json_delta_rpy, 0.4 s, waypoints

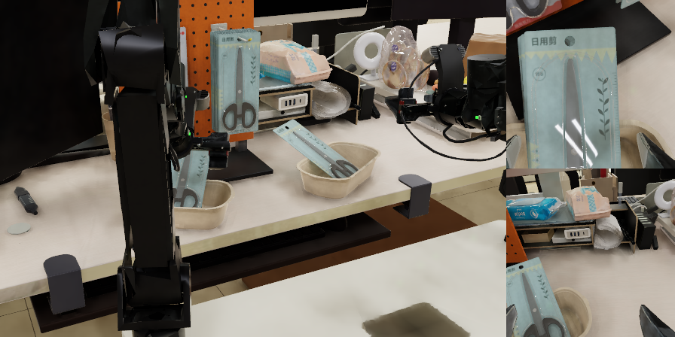R 265 -269 170, 99 3 -13, 1 -100 -10, 88. L 360 126 89, 61 -40 -69, -54 -84 0, 89. Camera -582 487 517, 81 -42 -40, -46 -89 0

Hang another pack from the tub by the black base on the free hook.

{"right": {"position": {"x": 0.0, "y": 0.1, "z": -0.1}, "grip": 1.00}, "left": {"position": {"x": 8.3, "y": 1.1, "z": -18.0}, "rotation": {"roll": 0.5, "pitch": 0.8, "yaw": -0.1}, "grip": 1.00}}
